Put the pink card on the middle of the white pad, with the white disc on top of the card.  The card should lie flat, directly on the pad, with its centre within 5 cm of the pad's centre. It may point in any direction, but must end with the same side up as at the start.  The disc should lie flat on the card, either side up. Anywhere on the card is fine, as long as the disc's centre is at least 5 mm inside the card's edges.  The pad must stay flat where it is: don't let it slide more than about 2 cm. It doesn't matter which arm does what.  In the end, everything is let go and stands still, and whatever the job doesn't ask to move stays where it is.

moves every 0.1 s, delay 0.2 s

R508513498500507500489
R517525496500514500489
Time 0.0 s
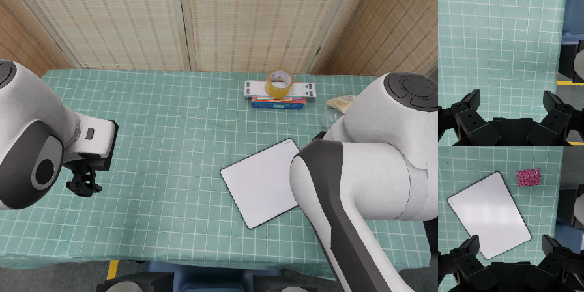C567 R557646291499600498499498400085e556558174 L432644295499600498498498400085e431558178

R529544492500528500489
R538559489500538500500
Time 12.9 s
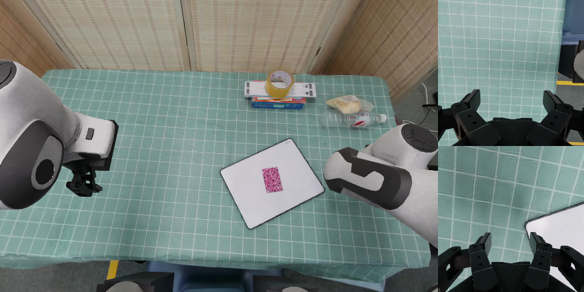C567 R602695300501600500401501488054e564552226 L432644295499600498498498400085e431558178

R580515481
R571522484
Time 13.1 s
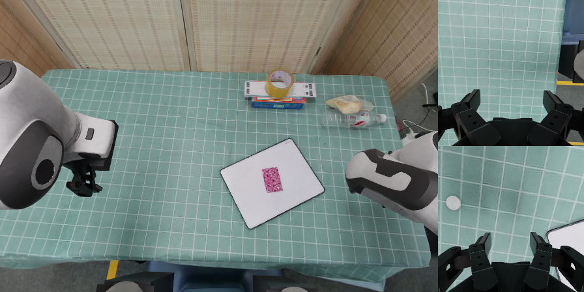C567 R614694295501600500401501488054e567552225 L432644295499600498498498400085e431558178

R564528487
R547535492
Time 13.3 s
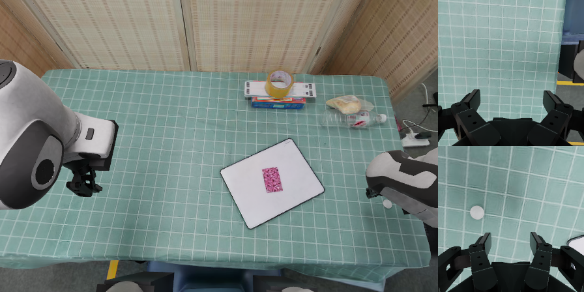C567 R626695292501600500401501488054e571553227 L432644295499600498498498400085e431558178

R534541497
R519540501
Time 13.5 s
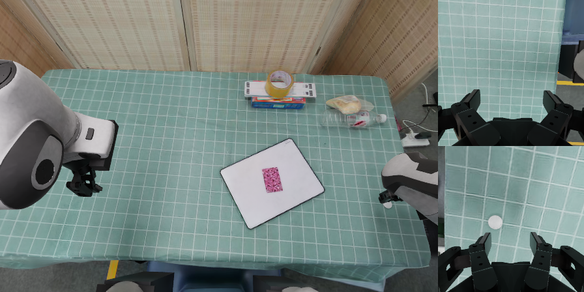C567 R635698289501600499401501488054e576555230 L432644295499600498498498400085e431558178

R510537503
R505528503
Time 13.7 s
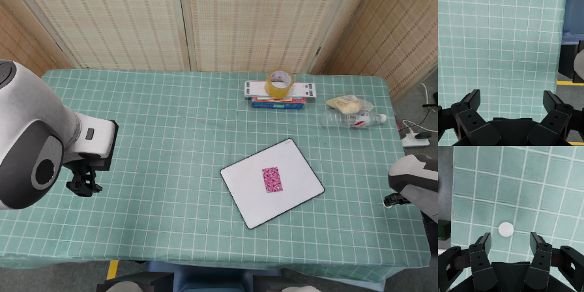C567 R640703288500600499401500488054e580557234 L432644295499600498498498400085e431558178

R504520503
R503513504503498500500
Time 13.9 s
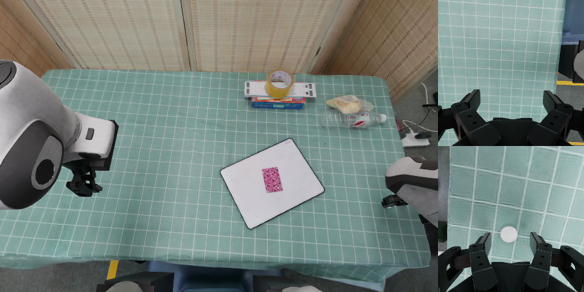C567 R641708288500600498401500488054e584560238 L432644295499600498498498400085e431558178

R503510504503498500500
R502509504503499500500
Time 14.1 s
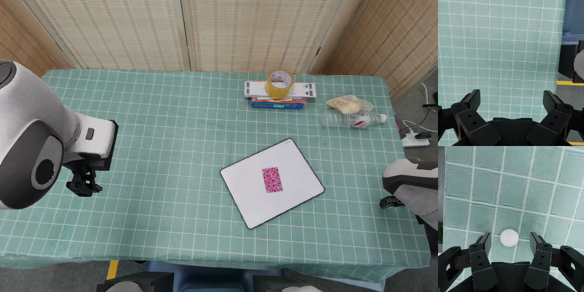C567 R641711288500600498401500487054e585561240 L432644295499600498498498400085e431558178

R502509503503499500500
R502509503
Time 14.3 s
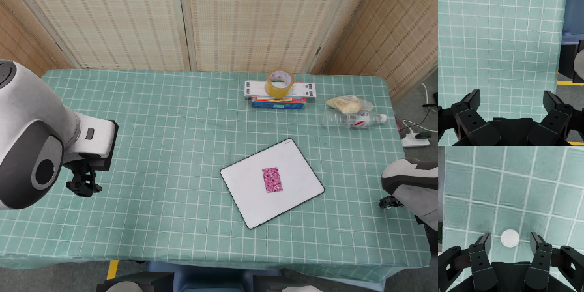C567 R642712288500600498401500487054e586562240 L432644295499600498498498400085e431558178

R502509503
R501508503
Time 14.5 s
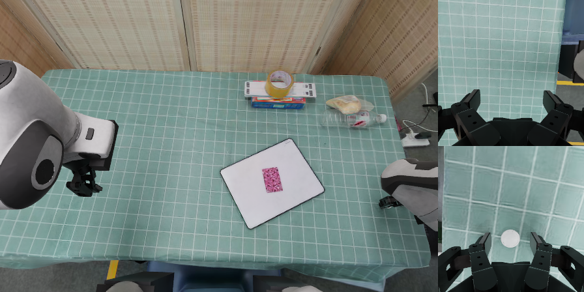C567 R642712288500600498401500487054e586562240 L432644295499600498498498400085e431558178

R501507503
R501506503
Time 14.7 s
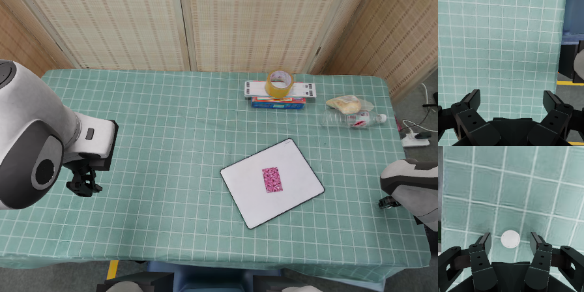C567 R642713288501600498401500487054e586562241 L432644295499600498498498400085e431558178

R502506503
R502506503
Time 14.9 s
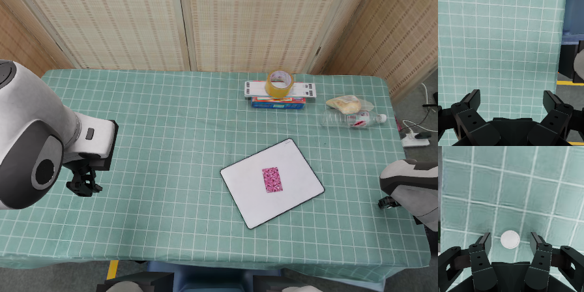C567 R642713288501600498401500487054e586562241 L432644295499600498498498400085e431558178

R502505502
R502504500
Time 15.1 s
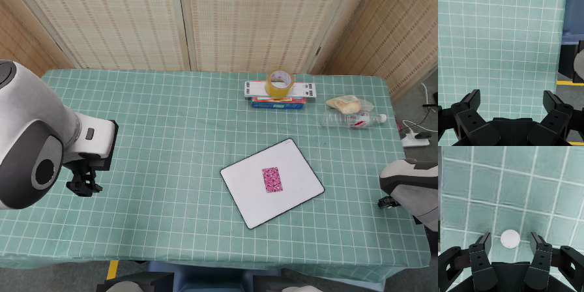C567 R642713288501600499401500487054e587562241 L432644295499600498498498400085e431558178

R502502500
hold
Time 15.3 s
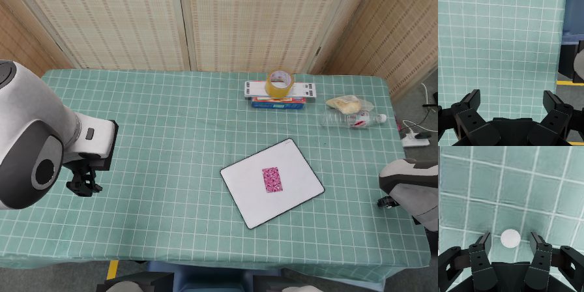C567 R642714289500600500401500487054e587563242 L432644295499600498498498400085e431558178

hold
hold
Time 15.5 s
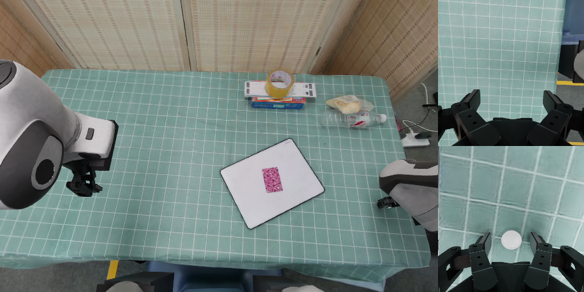C567 R642715288500600500401500486054e588563242 L432644295499600498498498400085e431558178

hold
hold
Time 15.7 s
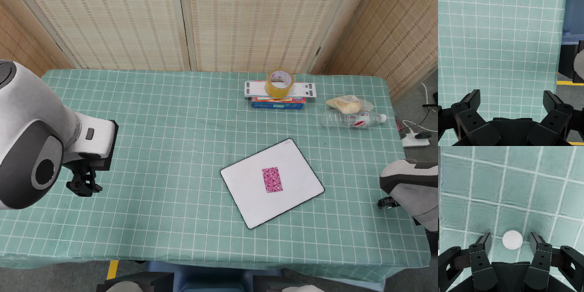C567 R642715289500600500401500486054e588563242 L432644295499600498498498400085e431558178

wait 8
R499499499500500501460
R499499499500500501460
R499499499500500500460
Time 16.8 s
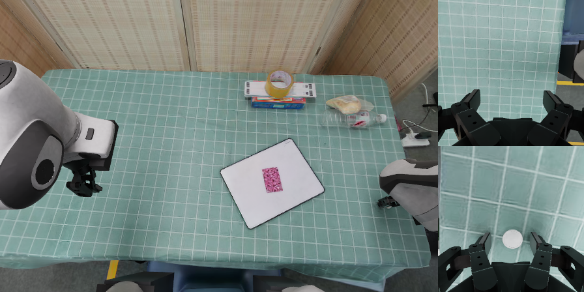C567 R642714289500600501401500486054e588563242 L432644295499600498498498400085e431558178

R501498498500500500473
R500500497499500500486
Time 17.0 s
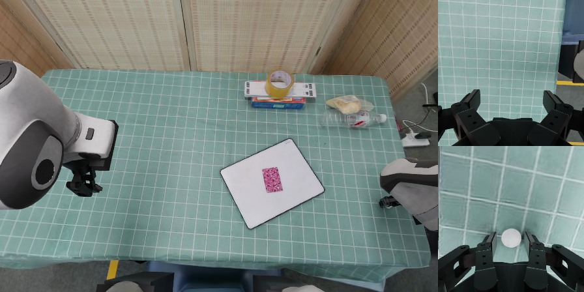C567 R642714289500600501401500486033e587563241 L432644295499600498498498400085e431558178

R500500497499500500486
R500500497499500500486
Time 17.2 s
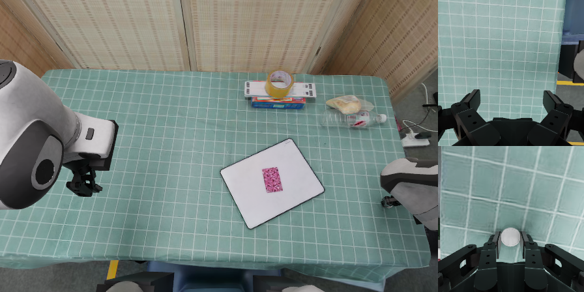C567 R642714289500600501401500486027e587563241 L432644295499600498498498400085e431558178

R500500497
R500500497
R500500497
R500500497
R500500497
R500500498
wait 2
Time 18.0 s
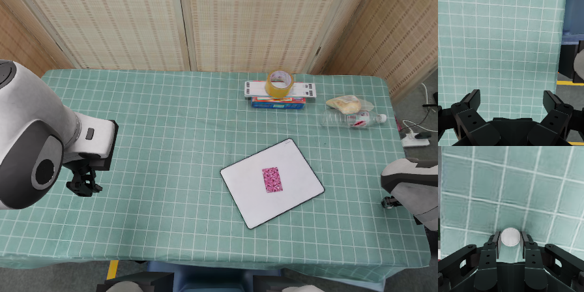C567 R642714289500600500401500487027e587563241 L432644295499600498498498400085e431558178

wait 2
R497489500
R495479500
R476471505
R458465510
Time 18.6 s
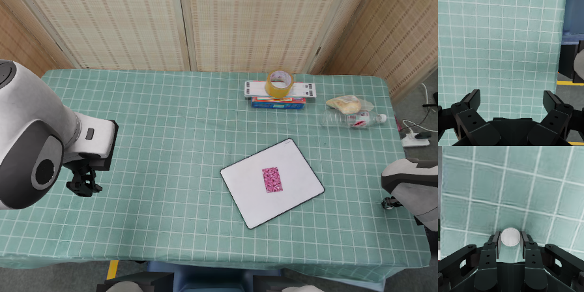C567 R642713288499600500401499486027e587562241 L432644295499600498498498400085e431558178

R433468515
R415474518
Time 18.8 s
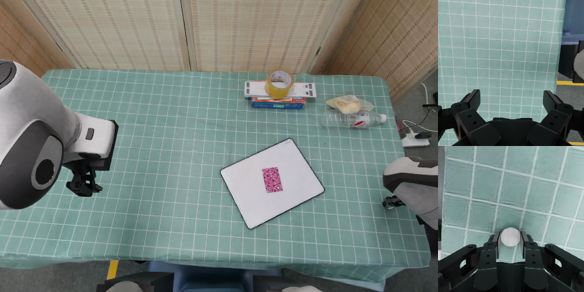C567 R640710289499600499401499485027e584561239 L432644295499600498498498400085e431558178

R405481518
R402486517
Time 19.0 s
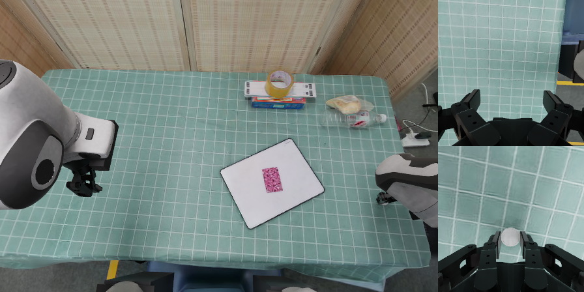C567 R631706291499600499401499485027e579558236 L432644295499600498498498400085e431558178

R404489517
R408491518503501499490
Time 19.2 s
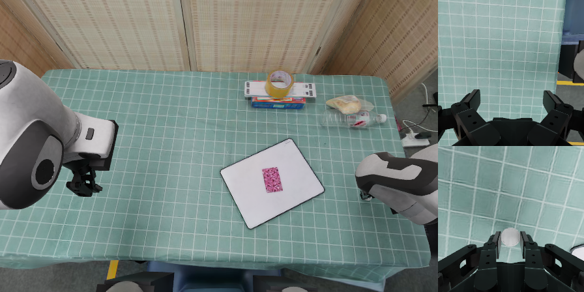C567 R617704294499600498401499485027e573555234 L432644295499600498498498400085e431558178

R410493519503501498490
R411494520503502498490
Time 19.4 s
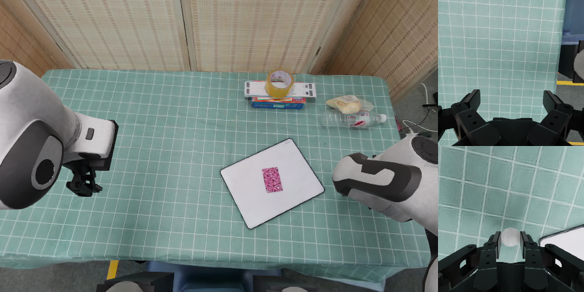C567 R602703297498600498401498485027e568554231 L432644295499600498498498400085e431558178

R414496520503502499490
R417497520503502499490
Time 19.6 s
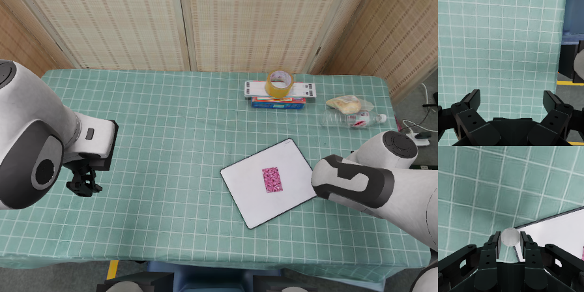C567 R588702299499600497401498484027e564553230 L432644295499600498498498400085e431558178

R425499519503502499490
R432500518503502499490
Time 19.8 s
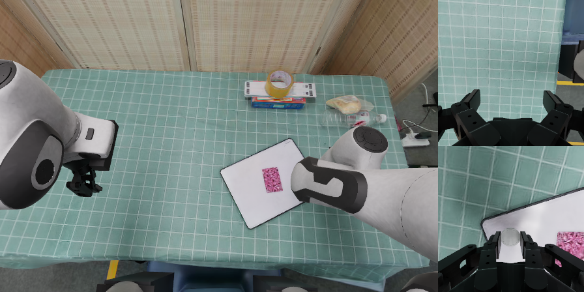C567 R574702302499600497401499484027e560552230 L432644295499600498498498400085e431558178

R443504518503502500490
R452508518503502500490
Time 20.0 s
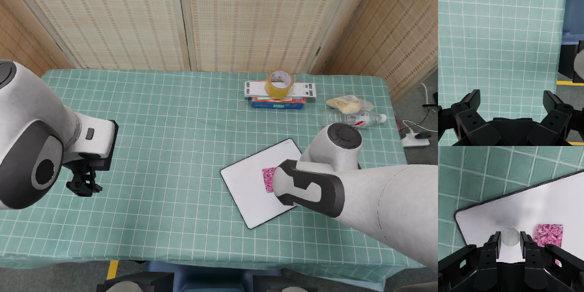C567 R562702303500600498401499484027e558552230 L432644295499600498498498400085e431558178

R467515517503502501490
R477521516502502501490
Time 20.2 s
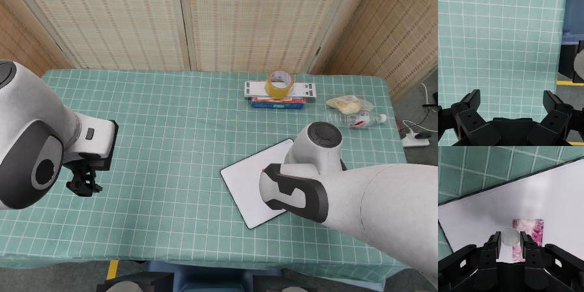C567 R554702304501600498401500484027e556552230 L432644295499600498498498400085e431558178

R487522514
R491521512
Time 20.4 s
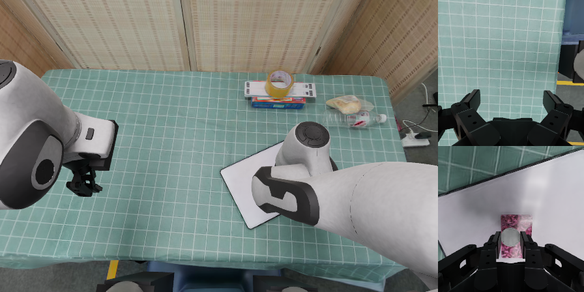C567 R549703305501600499401501484027e555553232 L432644295499600498498498400085e431558178

R494517512501502502490
R495514512502502501490
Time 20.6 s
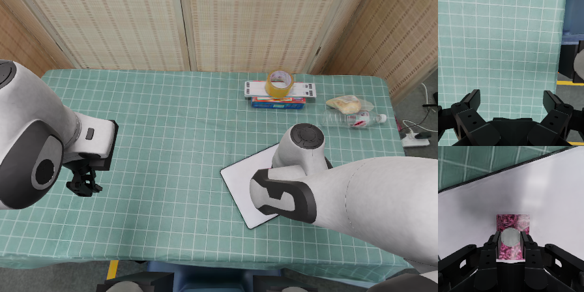C567 R548705305501600499401501484027e556554235 L432644295499600498498498400085e431558178

R496511512502502501490
R496510512502502501490
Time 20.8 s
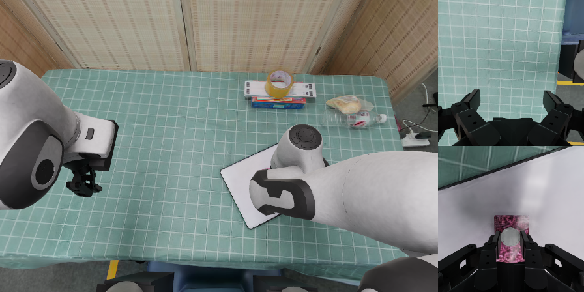C567 R548707305501600498401501484027e556555237 L432644295499600498498498400085e431558178

R495509511502502501490
R494508511502502501490
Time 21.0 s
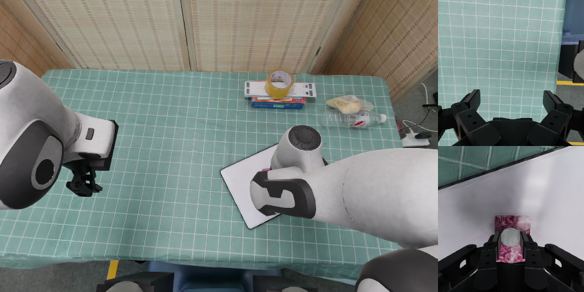C567 R548708306501600499401501484027e556555238 L432644295499600498498498400085e431558178

R494507511502502501490
R494506511502502501490
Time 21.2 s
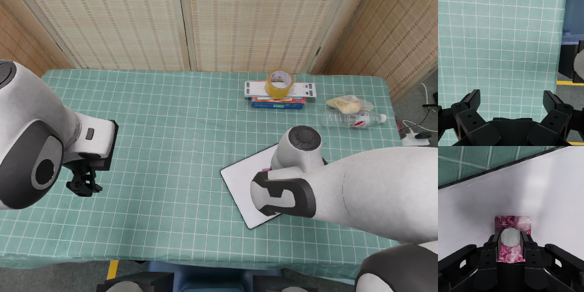C567 R548709306501600499401501484027e557555239 L432644295499600498498498400085e431558178

R494505511502502501490
R494505511502503501490
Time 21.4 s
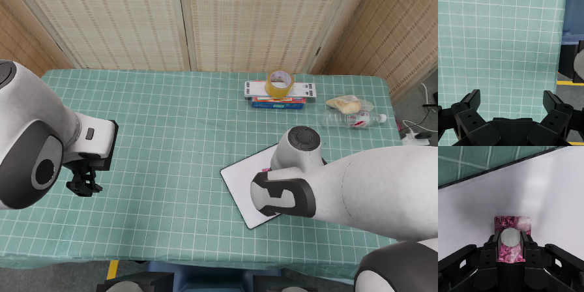C567 R548709306501600498401501484027e557555240 L432644295499600498498498400085e431558178

R495505511502503501490
R495505509
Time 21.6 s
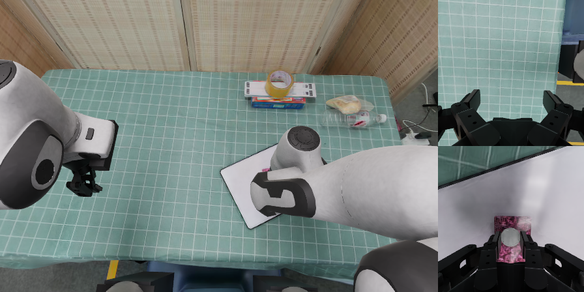C567 R548709306501600499401501484027e557556240 L432644295499600498498498400085e431558178

R497504506
R499503504
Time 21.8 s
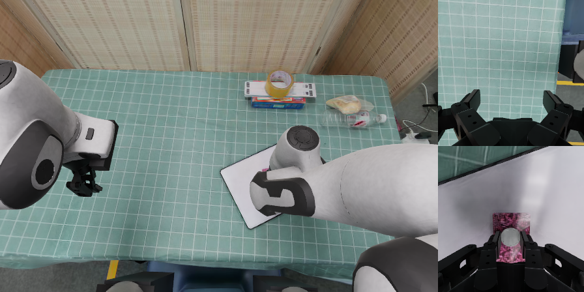C567 R547710307501600500401501486027e557556241 L432644295499600498498498400085e431558178

R500501501
hold
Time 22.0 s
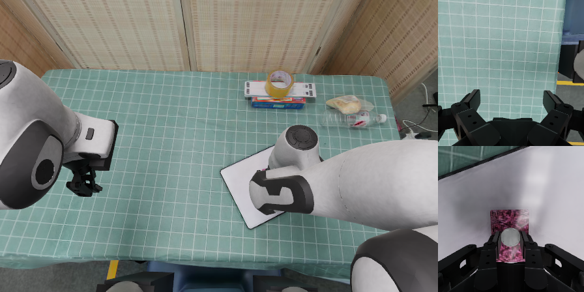C567 R546711308500600500401500486027e557557242 L432644295499600498498498400085e431558178

R500497499
R500497499
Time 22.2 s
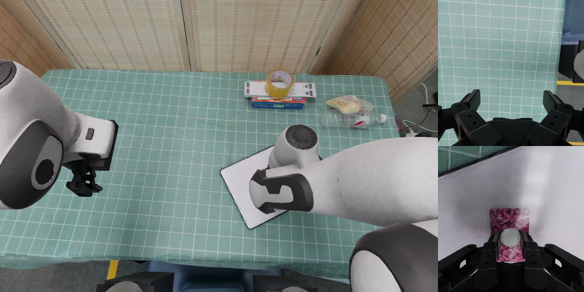C567 R546711309500600500401500487027e557557243 L432644295499600498498498400085e431558178

R500497499
R500497499
R500497499
R501497499
R501497499
R501497499
R501497499500499500528
R501498499500499500528
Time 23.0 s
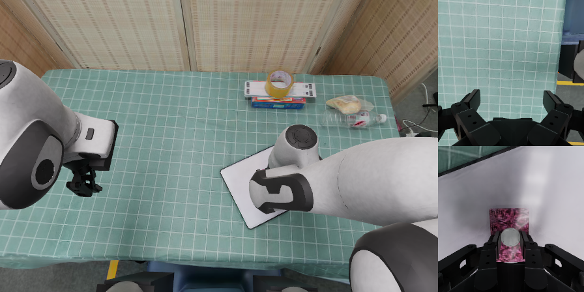C567 R546711309500600500401500486027e557557243 L432644295499600498498498400085e431558178

R501499498500499500528
R500500497500499500519
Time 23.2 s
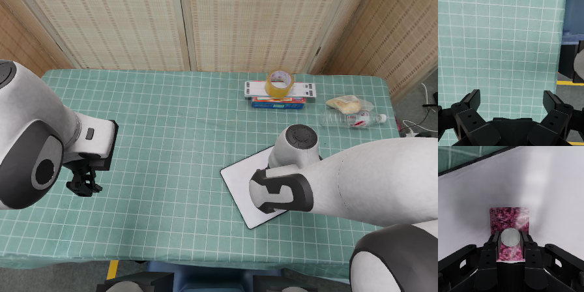C567 R546711309500600500401500486031e557557243 L432644295499600498498498400085e431558178

R500500497500499500506
R500500497
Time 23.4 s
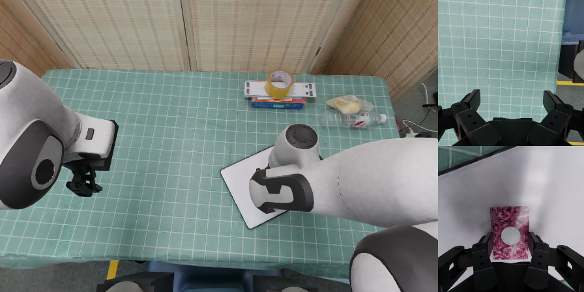C567 R546711309500600501401500486051e557557243 L432644295499600498498498400085e431558178

R500500498
hold
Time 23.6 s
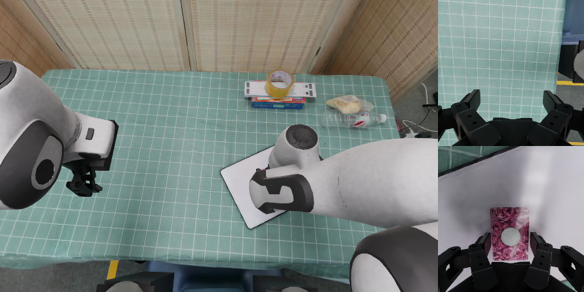C567 R546711309500600500401500486054e557557243 L432644295499600498498498400085e431558178

hold
hold
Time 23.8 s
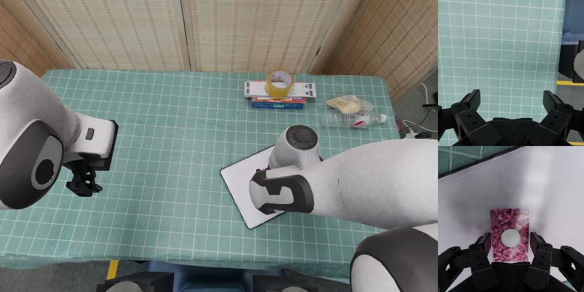C567 R547711308500600500401500486054e557557242 L432644295499600498498498400085e431558178

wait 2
R500487501
R500473501
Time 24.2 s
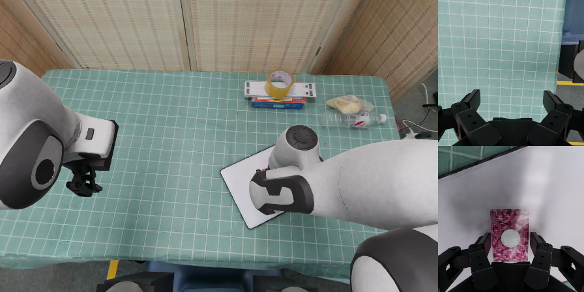C567 R546710308500600500401500486054e557557242 L432644295499600498498498400085e431558178

R501456500
R502442498
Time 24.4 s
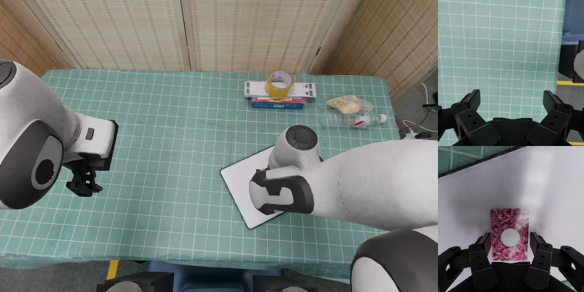C567 R546710309500600501401501485054e557556241 L432644295499600498498498400085e431558178

R503439497
R503443496
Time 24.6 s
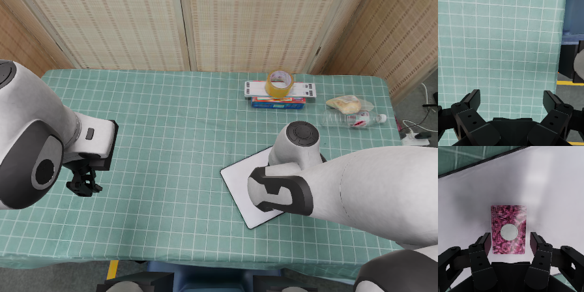C567 R546704309500600501401501484054e556554236 L432644295499600498498498400085e431558178

R502457495
R500470495499502502500
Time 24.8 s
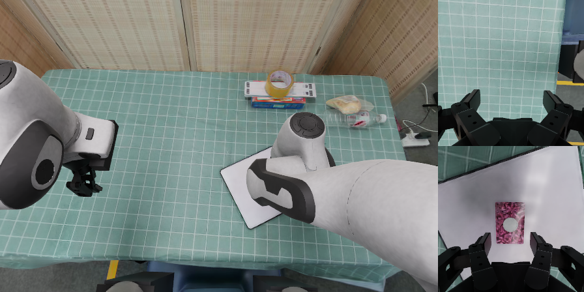C567 R546695310501600501401501484054e554552227 L432644295499600498498498400085e431558178

R498486495498502502500
R497496496498502503500
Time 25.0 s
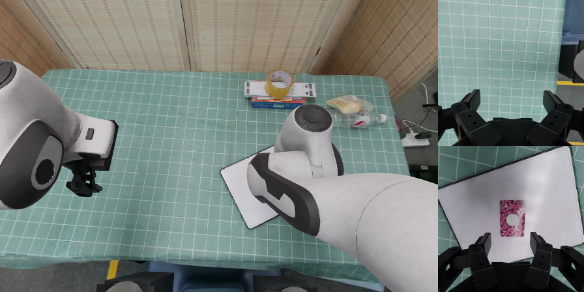C567 R547688310502600502401502484054e553550219 L432644295499600498498498400085e431558178

R496501497498502503500
R496503497498502503500
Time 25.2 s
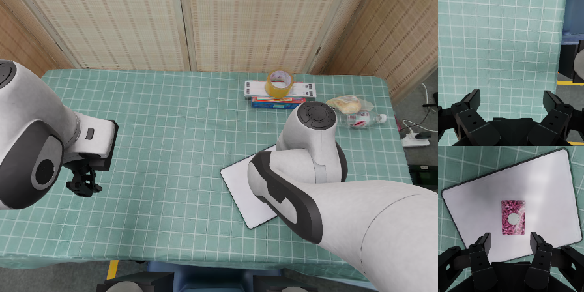C567 R548685309503600502401503485054e552550216 L432644295499600498498498400085e431558178

R496502498498501503500
R496502498498501503500
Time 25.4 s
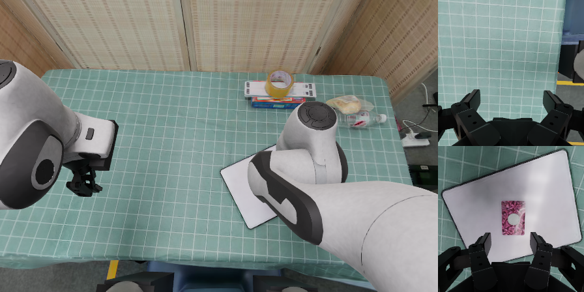C567 R548685309502600502401503485054e552550216 L432644295499600498498498400085e431558178

R496502499498501502500
R497501500
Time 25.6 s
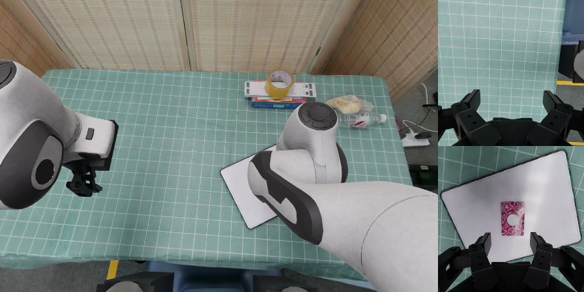C567 R547685309502600502401502485054e552550216 L432644295499600498498498400085e431558178

R498501501
R499501502
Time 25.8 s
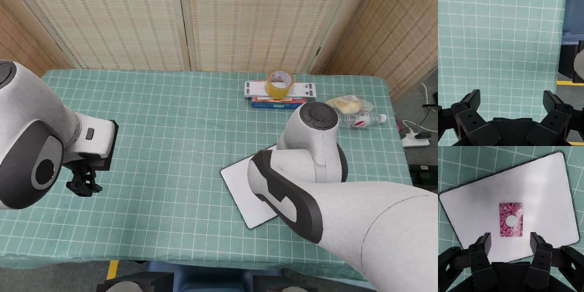C567 R547685308501600501401501486054e552550216 L432644295499600498498498400085e431558178

R499500503
R500500503
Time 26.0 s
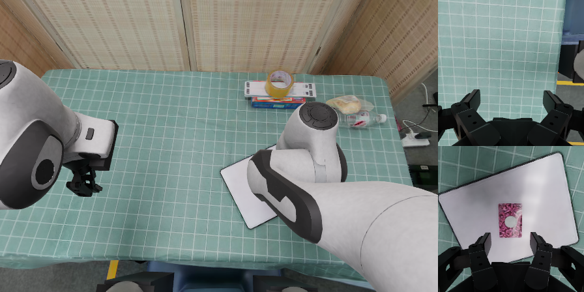C567 R547685308500600500401500486054e552550216 L432644295499600498498498400085e431558178

R500500503
R500501502
